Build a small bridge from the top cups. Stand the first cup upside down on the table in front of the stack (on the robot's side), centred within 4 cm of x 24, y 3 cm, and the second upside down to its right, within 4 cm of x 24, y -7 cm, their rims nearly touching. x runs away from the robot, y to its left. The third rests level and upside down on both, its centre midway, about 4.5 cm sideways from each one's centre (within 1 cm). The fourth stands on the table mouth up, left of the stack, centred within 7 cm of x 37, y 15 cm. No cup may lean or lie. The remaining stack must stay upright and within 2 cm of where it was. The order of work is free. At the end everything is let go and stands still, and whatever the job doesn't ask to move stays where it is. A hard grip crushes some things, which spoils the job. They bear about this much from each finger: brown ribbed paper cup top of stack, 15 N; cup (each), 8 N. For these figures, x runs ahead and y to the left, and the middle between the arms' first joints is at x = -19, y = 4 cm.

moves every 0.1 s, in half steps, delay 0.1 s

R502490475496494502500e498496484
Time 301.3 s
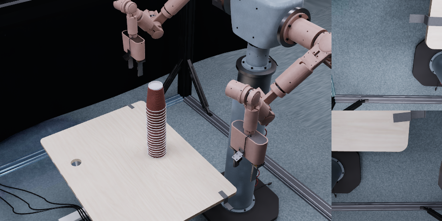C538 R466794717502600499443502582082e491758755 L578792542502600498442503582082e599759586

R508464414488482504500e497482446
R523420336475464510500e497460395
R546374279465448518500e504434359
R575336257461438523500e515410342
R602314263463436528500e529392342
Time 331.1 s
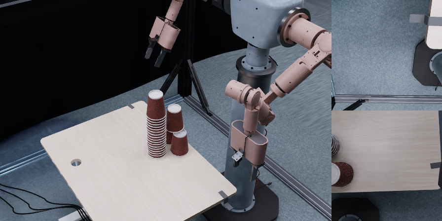C538 R487763688461588474445500584083e500636751 L577792542501600498443502582082e600760586

Re491508503 L464512493498504511500e508508498
Re491506503 L453516495498506513500e511510498
Re492506505 L442518498499506516500e512512496
Re491506503 L431520503501506517500e515512495
Re491508503 L421522511501506520500e516514494
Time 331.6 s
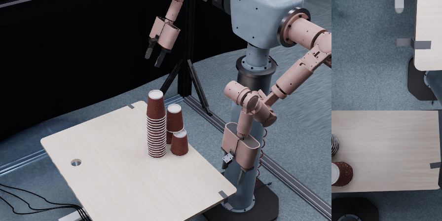C538 R487763688461588474445500584083e501636750 L565796541489599497446497584082e602761585

Re491508503 L414522522505508522500e519516493
Re491508503 L409522536511508524500e522516493
Re490508505 L404522552516506527500e522518493
Re490508505 L404518566520506528500e525520495
Re490508505 L406514585526504526500e526520493
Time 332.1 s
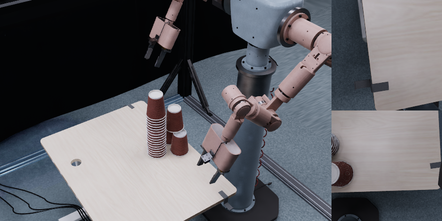C538 R487763688461588474445500584083e501636750 L538801552464593509454474585082e608766584

Re490508505 L411508600531502525500e526520493
Re490508505 L419504612537502524500e529520493
Re490508505 L429496623543500521500e530520494
Re490508505 L439486630551496517500e530518494
Re490508505 L453476634556496513500e530518494
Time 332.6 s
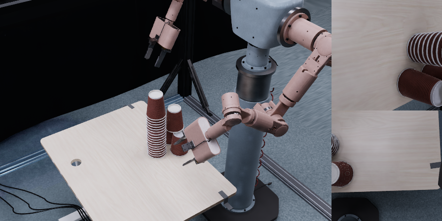C538 R487763688461588474445500584083e501636750 L518801579447577536461440570082e614770582

Re490508505 L463468633561494509500e532520495
Re490508505 L473462626564492504500e534518496
Re490508505 L483456618568490499500e534518496
Re490508505 L490450603568490492500e534516496
Re490508505 L494448589570490488500e531514496
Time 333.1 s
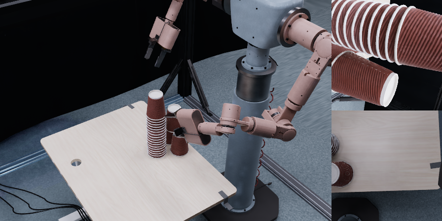C538 R487763688461588474445500584083e501636750 L509788615439539570459410515082e623775581

Re490508505 L495446573570488484500e533514497
Re490508505 L496452557571488479500e533514497
Re490508505 L496456543567488477500e531512496
Re490508505 L494464527565488473500e530512498
Re490508505 L493472514561488473500e527510499
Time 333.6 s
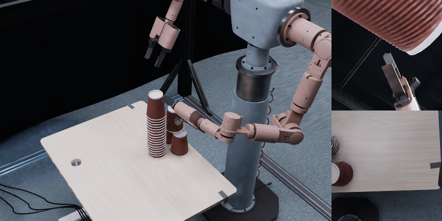C538 R487763688461588474445500584083e501636750 L507774629434503575445429455082e630779580

Re490508505 L492482505559488472500e527510499
Re490508505 L492492497555490471500e525508498
Re490508505 L491500492549490472500e523506498
Re490508505 L490504489544490476500e520506499
Re490508505 L492510487539492477500e517506499
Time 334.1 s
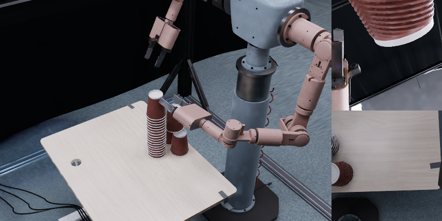C538 R487763688461588474445500584083e501636750 L505771628426485565439474425082e636781579

Re490508505 L493512488533494479500e514504500
Re490508505 L495512490525494483500e512504500
Re490508505 L497510491518496488500e510502499
Re490508505 L499508494510498492500e504502501
Re490508505 L499504497e502500501
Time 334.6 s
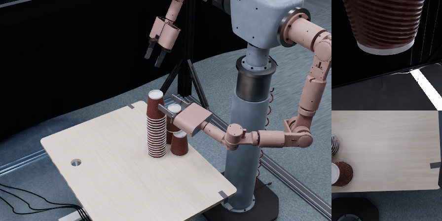C538 R487763688461588474445500584083e501636750 L504773626421483559440499420082e639782579

Re490508505
Re490508505
Re490508505
Re490508505
L486504507e487500513
L461506527e461498527
L458504532e458496528
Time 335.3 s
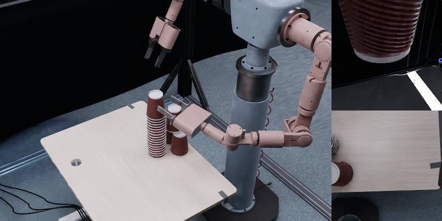C538 R487763688461588474445500584083e501636750 L500775628420484558441501419082e637782581

L478496519e477498514
L494498506
hold
hold
hold
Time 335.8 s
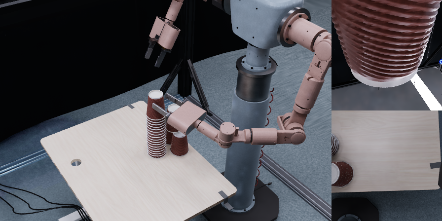C538 R487763688461588474445500584083e501636750 L498775631421483559440501420082e633781584

hold
L494498506
L486500510
L482500512
L481498514
L484498513
L485498512
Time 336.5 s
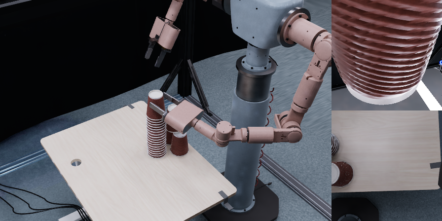C538 R487763688461588474445500584083e501636750 L494775633421483559440501420082e630781585

L491500506500500500484
L498498503499500502484
L500500500500500500494
hold
hold
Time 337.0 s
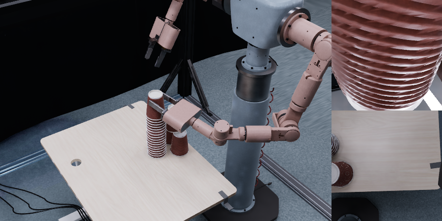C538 R487763688461588474445500584083e501636750 L493775634421483559440500420069e628779585

hold
L500478500
L500454500
L500424500
L500400500
L503400499495500504500
L504414498491498506500
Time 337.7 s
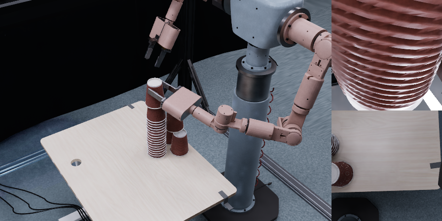C538 R487763688461588474445500584083e501636750 L492755635421483558441501420069e627775574

L507434478481496514500
L512442460472494520500
L514450442470494521500e511464443
L515456433470494521500
L513460432472494520500
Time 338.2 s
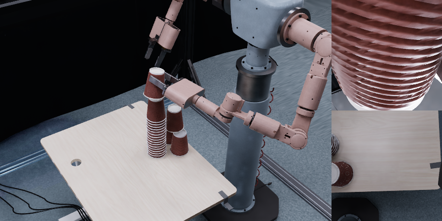C538 R487763688461588474445500584083e501636750 L495740624421483558447474420069e627767559

L514462438474494519500
L508478462459490530500
L503492488441486543500
L500500500430484552500e499522528
L500500500420484560500
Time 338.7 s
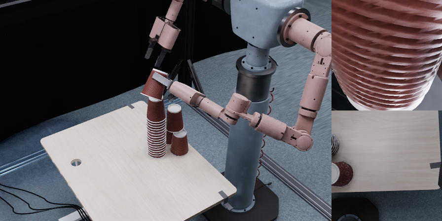C538 R487763688461588474445500584083e501636750 L497735616420483558474424441069e630767558

L499500502418482559500
L499500502418482559500
L502500501418482559500
L500500500419482562500
L500500500417482561500
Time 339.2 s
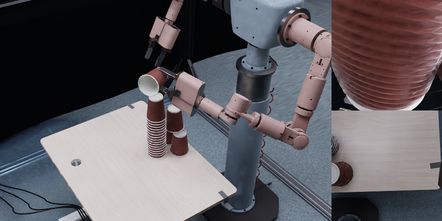C538 R487763688461588474445500584083e501636750 L497735616421483558533407518069e629772566

L500498500418482559500
L500500500418482559500
L500500500420482560500
L500500500434486550500
L500500500446488539500
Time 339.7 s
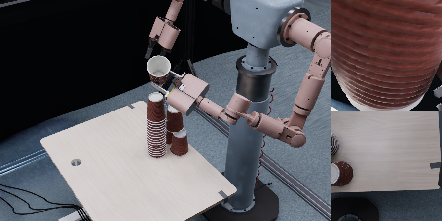C538 R487763688461588474445500584083e501636750 L497735616421483558561473575069e628774571

L500500500472494520500
hold
hold
hold
hold
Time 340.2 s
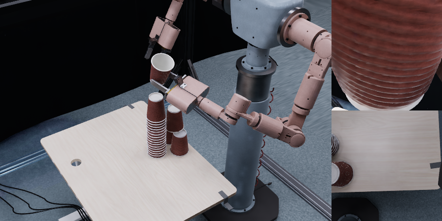C538 R487763688461588474445500584083e501636750 L497735616421483558560489579069e628775572

L491512492501496498500e501502503
L471544471503486492500e503506509
L450592446504476483500e509514520
L439640425505466477500e512518529
L440680408503458473500e518524538
L457710405499454473500e523526546
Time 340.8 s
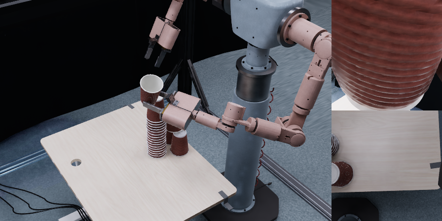C538 R487763688461588474445500584083e501636750 L486757602409492540541480589069e630777577

L483724410494452472500e525528552
L512722424490456475500e529528555
L538714449484464480500e529526557
L558696473482470484500e529524557
L569664500480478487500e530520560
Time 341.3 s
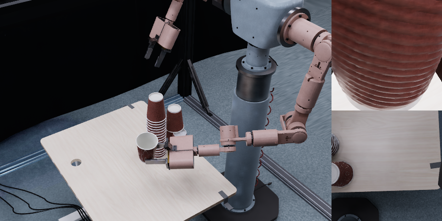C538 R487763688461588474445500584083e501636750 L486813581401514501499484599069e637784589

L570634524481486492500e528516556
L567604537485494497500e523512546
L558576547487500498500e521510538
L543552545489500498500e515506529
L526530529e508504517
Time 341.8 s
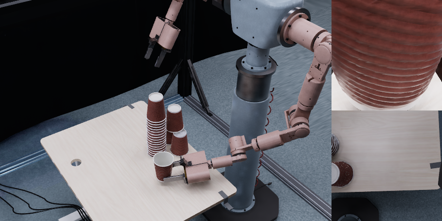C538 R487763688461588474445500584083e501636750 L504843589402518490489500599069e643787601

L511512512e503502507
hold
hold
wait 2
L499508502
L500516500
